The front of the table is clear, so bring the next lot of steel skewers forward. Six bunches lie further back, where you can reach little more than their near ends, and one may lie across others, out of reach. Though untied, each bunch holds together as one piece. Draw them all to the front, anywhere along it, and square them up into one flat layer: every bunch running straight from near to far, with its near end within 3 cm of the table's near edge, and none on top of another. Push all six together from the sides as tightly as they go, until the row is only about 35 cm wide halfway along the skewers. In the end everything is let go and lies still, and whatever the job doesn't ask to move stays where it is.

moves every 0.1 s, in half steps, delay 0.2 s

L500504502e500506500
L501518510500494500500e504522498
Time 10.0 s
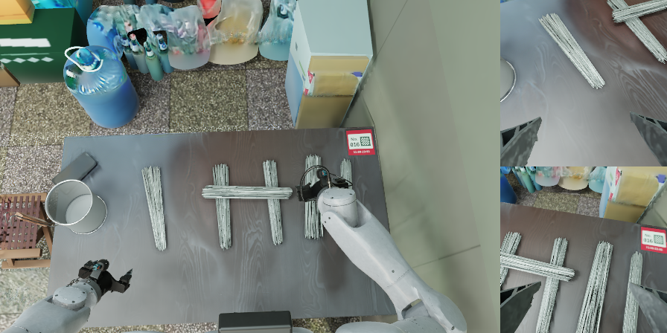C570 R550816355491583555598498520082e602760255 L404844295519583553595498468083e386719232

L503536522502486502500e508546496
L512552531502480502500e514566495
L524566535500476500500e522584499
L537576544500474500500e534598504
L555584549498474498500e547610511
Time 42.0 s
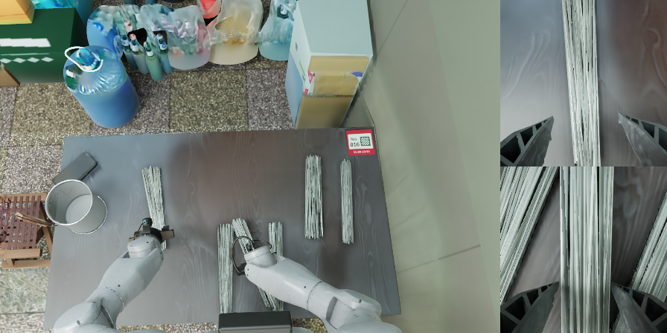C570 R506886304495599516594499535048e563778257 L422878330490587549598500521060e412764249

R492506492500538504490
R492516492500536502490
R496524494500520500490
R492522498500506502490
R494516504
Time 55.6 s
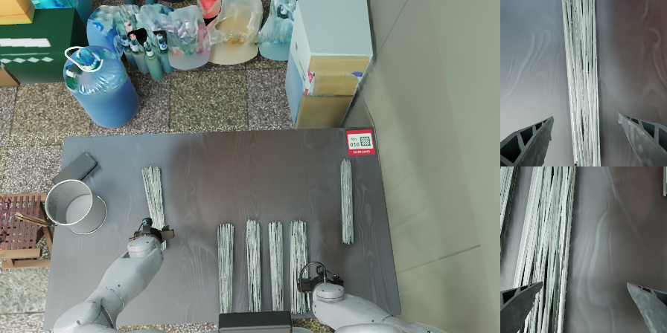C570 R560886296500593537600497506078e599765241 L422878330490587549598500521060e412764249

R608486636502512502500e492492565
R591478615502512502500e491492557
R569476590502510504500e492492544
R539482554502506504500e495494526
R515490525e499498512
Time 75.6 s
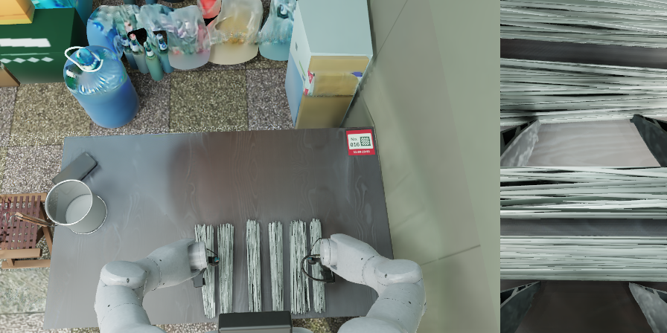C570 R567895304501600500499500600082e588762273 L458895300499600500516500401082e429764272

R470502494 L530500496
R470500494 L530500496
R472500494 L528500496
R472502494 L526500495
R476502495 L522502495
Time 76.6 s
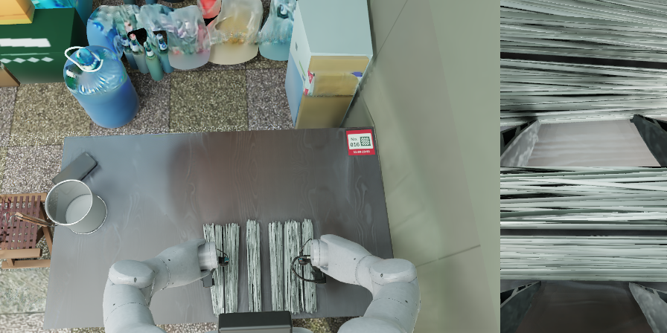C570 R560895304502600500500500600082e585763274 L465895299499600500516500401082e433765272

R480500495 L518500495
R482500495 L516500495
R482502495 L516500495
R480502495 L516500495
R482502495 L516500497
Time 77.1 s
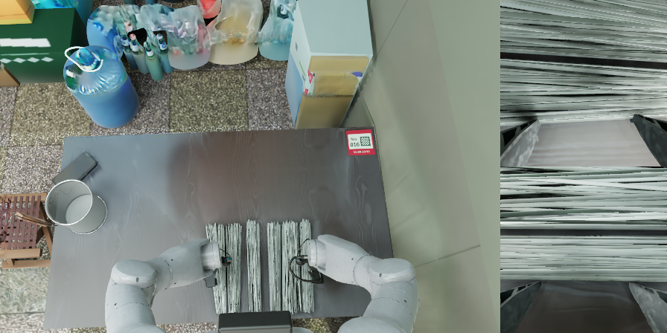C570 R558895304502600500500500600082e584764274 L467895300499600500516500401082e435766272

R484500495 L516500497
R484500495 L514500495
R482500495 L514500495
R482502495 L516500495
R480502495 L516500495
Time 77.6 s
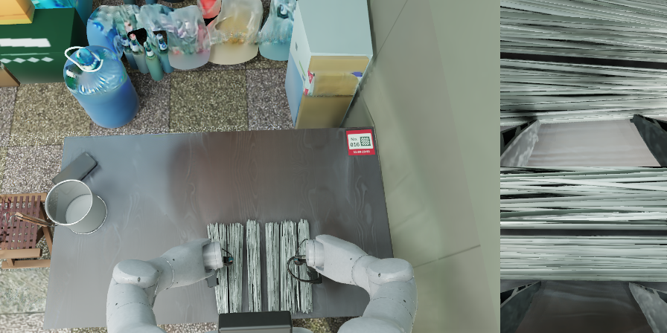C570 R556895304502600500500500600082e584764274 L469895300499600500516500401082e436766273

R482502495 L516500495
R484500495 L514500495
R486500495 L514500495
R486500495 L512500495
R488502495 L512500495
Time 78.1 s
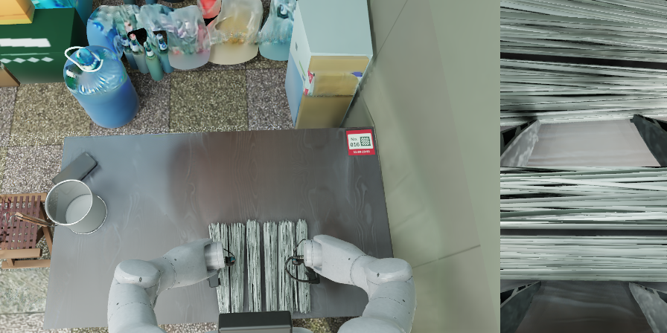C570 R555895303501600500499500600082e583764274 L470895300499600500516500401082e436766273

R488502495 L510500495
R492502496 L510500495
R496500498 L508500496
L506500498
L506500498
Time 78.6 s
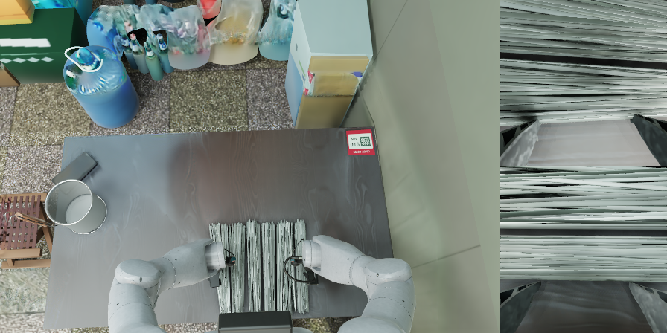C570 R553895303500600500499500600082e583764274 L471895299499600500516500401082e437766273

L504500498
hold
hold
R508494500 L494494498
R516488499 L486488499
R518480503 L480478503
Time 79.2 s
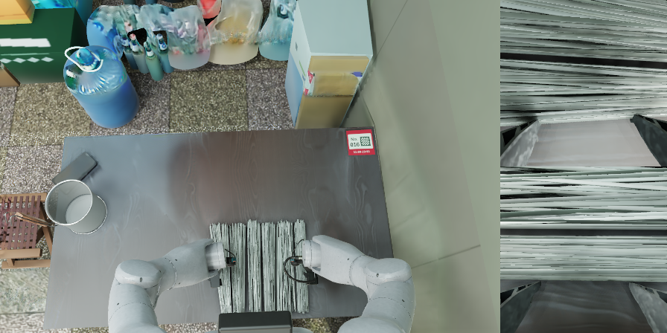C570 R553895303500600500499500600082e583764274 L471895299500600499516499401082e436766273

R520472507 L476472507
R521470509 L476472509
R522470507 L476472509
R522470507 L476470507
R522470507 L476470507
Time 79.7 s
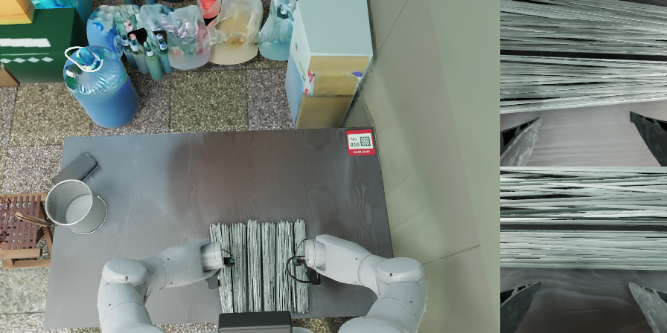C570 R554889302499600499499501600082e589761274 L470889298501600499516499401082e430763273

R520470507 L476472507
R520470507 L476472507
R518482507 L480484507
R516494507 L484494509
R512500505 L486500507
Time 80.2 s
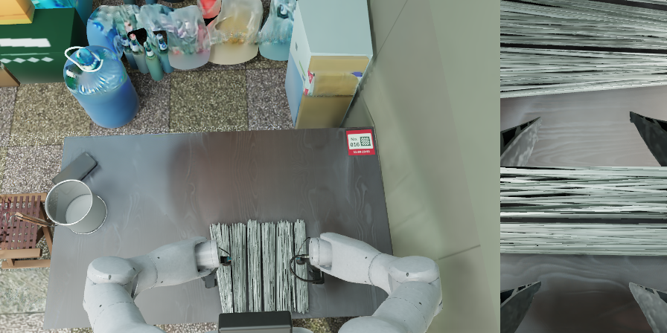C570 R556882302499600499499501600082e595756274 L468882298501600499516499401082e424759273

R510500505 L486500507
R510500505 L484500507
R508500504 L484500505
R506500502 L486500505
R504500502 L492500502
L496500502
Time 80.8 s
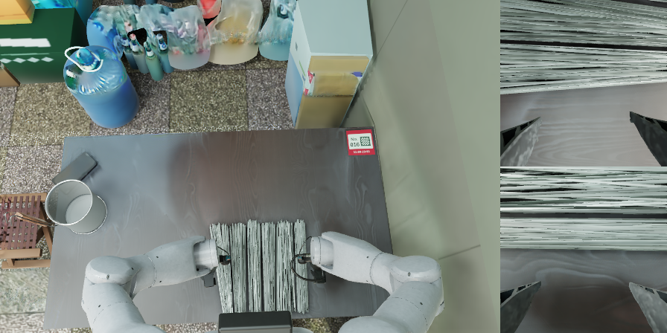C570 R557882303500600500499500600082e595756274 L467882298501600499516499401082e423759273

hold
hold
hold
hold
hold
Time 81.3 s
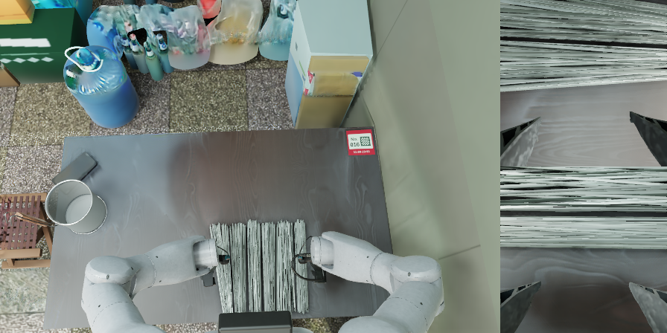C570 R558882303500600500499500600082e595755275 L467882299500600499516499401082e423759273

hold
hold
hold
hold
hold
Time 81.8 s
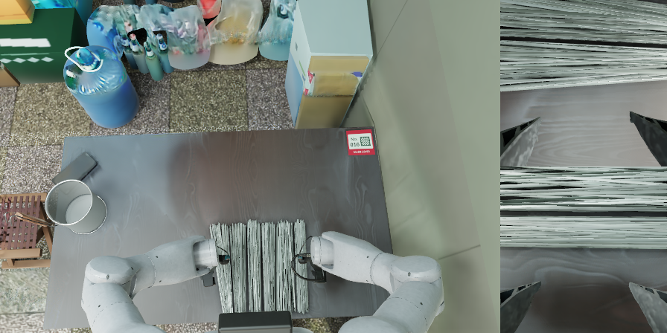C570 R558882303500600500499500600082e595755275 L467882299500600499516499401082e423759273

hold
hold
hold
hold
hold
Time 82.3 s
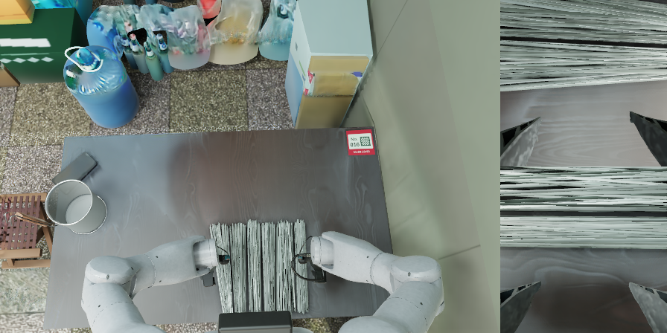C570 R558882303500600500499500600082e595755275 L467882299500600499516499401082e423759273

done
